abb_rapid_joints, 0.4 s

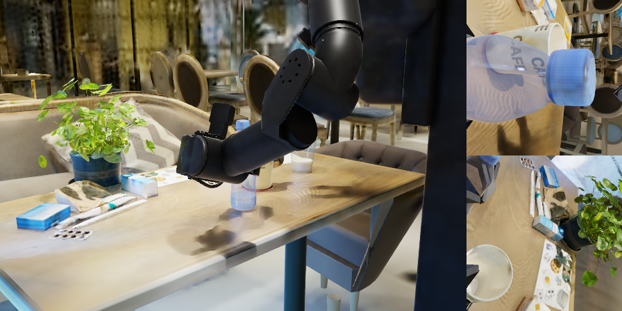R joints 26 -4 25 -156 -31 77 -16, 252 38 248, 55 59 -59, 46 -80 -38, 57. L joints 29 31 5 -94 10 -22 -68, 235 203 98, 24 -91 -34, -97 -26 0, 63. Camera -578 1040 402, 70 -68 -23, -70 -71 0
T_ROB_R: MoveAbsJ [25.5,-4.0,24.6,-156.3,-30.7,77.2,-16.3], vmax, fine, tool0;
T_ROB_R: g_MoveTo 57.3;
T_ROB_L: MoveAbsJ [29.2,30.9,4.7,-93.6,10.4,-22.2,-68.0], vmax, fine, tool0;
T_ROB_L: g_MoveTo 63.4;

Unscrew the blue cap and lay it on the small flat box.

T_ROB_R: MoveAbsJ [13.3,0.0,19.9,-142.9,-89.5,76.2,-70.1], vmax, fine, tool0;
T_ROB_R: g_MoveTo 58.3;
T_ROB_L: MoveAbsJ [35.2,34.2,8.2,-112.0,0.2,-8.5,-60.2], vmax, fine, tool0;
T_ROB_L: g_MoveTo 21.9;
